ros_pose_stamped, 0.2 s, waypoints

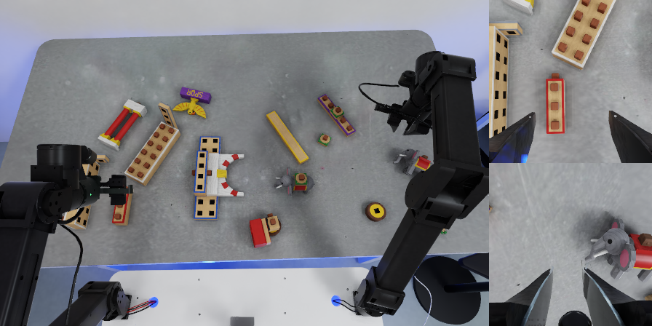R 411 -422 130, 2 -8 -100, -39 -92 6, 23. L 240 298 197, 42 -1 -91, -2 -100 0, 61. Camera 5 -8 847, 41 0 -91, -1 -100 0
right_pose: {position: {x: 0.4112, y: -0.4224, z: 0.1303}, orientation: {x: 0.980, y: -0.196, z: 0.018, w: 0.035}}
right_gripper: {position: 0.0233}
left_pose: {position: {x: 0.2404, y: 0.2982, z: 0.1969}, orientation: {x: 0.976, y: -0.011, z: 0.217, w: 0.002}}
left_gripper: {position: 0.0608}

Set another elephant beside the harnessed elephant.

right_pose: {position: {x: 0.4008, y: -0.4522, z: 0.1203}, orientation: {x: 0.977, y: -0.214, z: -0.007, w: 0.017}}
right_gripper: {position: 0.0220}
left_pose: {position: {x: 0.2405, y: 0.2988, z: 0.1973}, orientation: {x: 0.976, y: -0.010, z: 0.217, w: 0.002}}
left_gripper: {position: 0.0614}
